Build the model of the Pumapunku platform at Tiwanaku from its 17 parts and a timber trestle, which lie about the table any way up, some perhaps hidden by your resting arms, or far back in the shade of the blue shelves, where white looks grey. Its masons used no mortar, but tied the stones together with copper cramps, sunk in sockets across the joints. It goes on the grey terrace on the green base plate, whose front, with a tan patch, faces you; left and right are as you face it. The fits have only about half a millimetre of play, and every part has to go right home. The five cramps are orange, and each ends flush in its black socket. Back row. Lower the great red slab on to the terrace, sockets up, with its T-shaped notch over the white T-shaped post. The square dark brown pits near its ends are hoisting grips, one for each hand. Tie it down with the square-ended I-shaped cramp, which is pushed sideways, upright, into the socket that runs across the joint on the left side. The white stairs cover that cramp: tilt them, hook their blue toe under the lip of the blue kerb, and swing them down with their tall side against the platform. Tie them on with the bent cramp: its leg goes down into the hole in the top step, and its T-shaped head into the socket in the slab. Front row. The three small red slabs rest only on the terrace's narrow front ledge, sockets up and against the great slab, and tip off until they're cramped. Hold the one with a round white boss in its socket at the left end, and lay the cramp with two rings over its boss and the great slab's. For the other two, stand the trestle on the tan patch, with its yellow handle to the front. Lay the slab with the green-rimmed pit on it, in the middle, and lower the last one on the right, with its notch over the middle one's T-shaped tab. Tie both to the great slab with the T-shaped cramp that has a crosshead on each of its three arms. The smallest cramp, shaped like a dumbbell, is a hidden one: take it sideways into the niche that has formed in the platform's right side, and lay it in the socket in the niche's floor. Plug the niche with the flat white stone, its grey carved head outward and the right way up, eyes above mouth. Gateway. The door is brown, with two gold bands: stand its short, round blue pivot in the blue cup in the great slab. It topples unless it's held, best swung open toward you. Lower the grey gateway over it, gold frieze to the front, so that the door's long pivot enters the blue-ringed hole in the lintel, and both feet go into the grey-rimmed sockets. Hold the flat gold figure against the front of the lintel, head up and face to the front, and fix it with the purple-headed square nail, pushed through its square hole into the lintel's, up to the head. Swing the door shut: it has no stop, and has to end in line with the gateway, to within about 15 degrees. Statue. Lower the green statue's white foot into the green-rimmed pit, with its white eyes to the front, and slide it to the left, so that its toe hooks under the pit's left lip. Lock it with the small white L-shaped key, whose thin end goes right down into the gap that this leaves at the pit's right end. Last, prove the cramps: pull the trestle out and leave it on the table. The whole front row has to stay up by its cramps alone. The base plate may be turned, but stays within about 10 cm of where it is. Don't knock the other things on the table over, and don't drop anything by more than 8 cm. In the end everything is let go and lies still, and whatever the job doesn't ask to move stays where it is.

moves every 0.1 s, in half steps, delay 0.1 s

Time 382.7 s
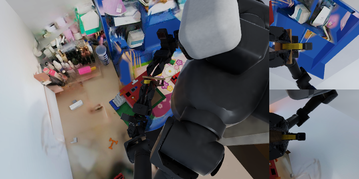C570 R516694337451481415420548535022e614655403 L517698333526475593580451465014e507665207

R476488461
R477490462
R481492471
R489494479
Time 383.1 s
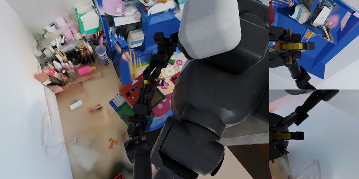C570 R512692330451481415420548535022e612657402 L517699333526475593580451465014e507665207

R495498489500500500478
R498498496499500498478
R500500500499498498486
R501500497500498500486
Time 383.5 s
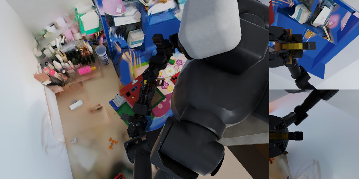C570 R510692328451480415420549535014e611658401 L517699333526475593580451464014e507665207

R502500499500500500486
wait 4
L500500500500500500514
L500500500500500500506
hold
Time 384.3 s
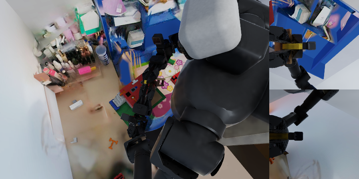C570 R510691328451480415420549535014e611658401 L517698333526475593580451464018e507665207

hold
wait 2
L495504487
L494508474
L487516457
